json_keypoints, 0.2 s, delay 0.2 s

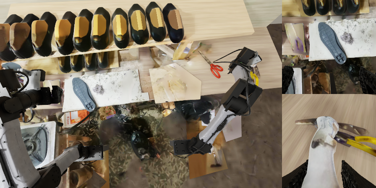R 476 -717 55, 27 -76 -60, -95 -31 -3, 44. L 273 353 316, 49 0 -87, -1 -100 -1, 94. Camera 67 -20 878, 30 -2 -96, -6 -100 0
{"right": {"points": [443.3, -626.7, 126.2, 505.9, -707.4, 55.6, 445.5, -727.3, 53.5]}, "left": {"points": [213.7, 353.2, 420.5, 272.0, 296.2, 315.6, 273.2, 410.2, 316.3]}}

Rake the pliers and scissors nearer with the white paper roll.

{"right": {"points": [426.6, -548.0, 106.5, 456.9, -630.8, 24.1, 432.9, -637.4, 25.7]}, "left": {"points": [213.6, 353.2, 420.7, 271.9, 296.1, 315.8, 273.2, 410.1, 316.5]}}
